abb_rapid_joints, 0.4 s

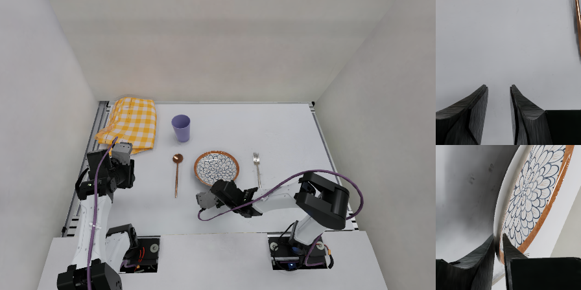R joints 64 90 35 8 27 -57, 238 -45 45, 65 35 -67, 65 19 74, 8. L joints 13 46 38 -39 16 16, 230 318 138, 69 -12 -71, -17 -99 0, 26. Camera -192 15 950, 57 -3 -82, -2 -100 2
T_ROB_R: MoveAbsJ [64.1,90.0,34.7,7.7,26.7,-56.8], vmax, fine, tool0;
T_ROB_R: g_MoveTo 7.5;
T_ROB_L: MoveAbsJ [12.8,46.0,37.5,-38.5,15.9,16.0], vmax, fine, tool0;
T_ROB_L: g_MoveTo 26.2;

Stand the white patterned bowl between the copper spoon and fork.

T_ROB_R: MoveAbsJ [64.0,94.1,32.6,13.7,26.7,-56.7], vmax, fine, tool0;
T_ROB_R: g_MoveTo 0.0;
